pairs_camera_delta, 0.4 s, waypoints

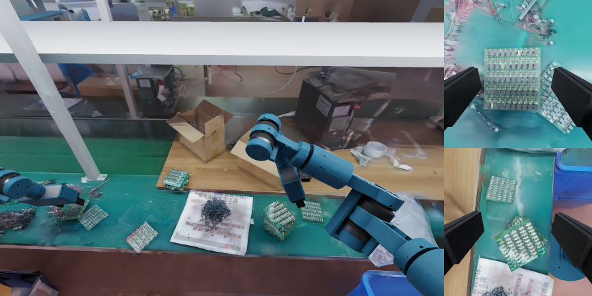R 241 147 680, 44 68 58, 1 65 -76, 72. L -584 214 818, 4 46 89, 100 -8 -1, 72. Base. Camera 746, 0 -77 -64

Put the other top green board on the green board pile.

R: position x=+0 y=+0 z=+0 rotation rx=-0.1 ry=-0.1 rz=+0.0 | L: position x=-3 y=+1 z=+0 rotation rx=+0.8 ry=-1.1 rz=+1.2 grip=+1 | base forward=+0 left=+0 turn_left=+0.0
